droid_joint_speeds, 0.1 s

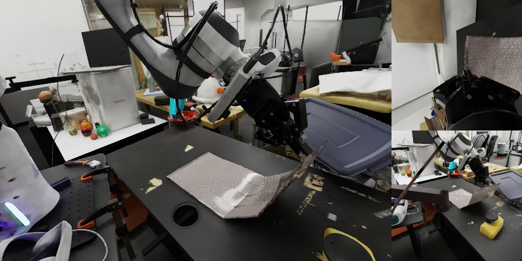R joints -5 22 -22 -117 -76 147 29, 568 -379 216, 13 -76 -64, -10 63 -77, 9. Camera 251 -551 421, 41 81 -42, 87 -49 -9

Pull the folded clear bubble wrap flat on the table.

[0.42, -0.35, 0.10, -0.42, -0.46, -0.63, 0.55, 1.00]
